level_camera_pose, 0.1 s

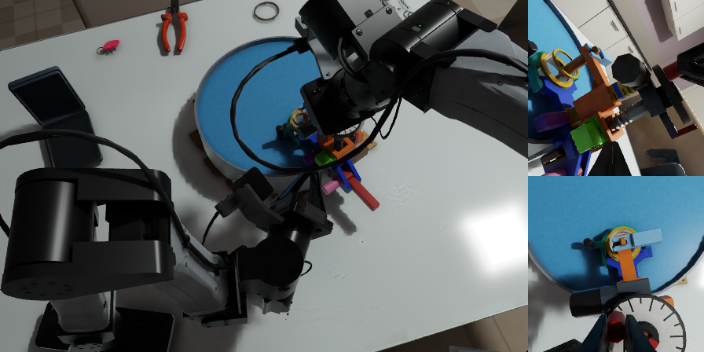R 49 526 378, -24 88 41, 89 3 46, 12. L 23 599 317, 32 5 95, 52 -84 -13, 0. Camera 737, -6 88 47, 100 7 0
R512632344476588541589503546012 L506650329532505595552416487000

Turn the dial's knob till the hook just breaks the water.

R515631348478587543589500545010
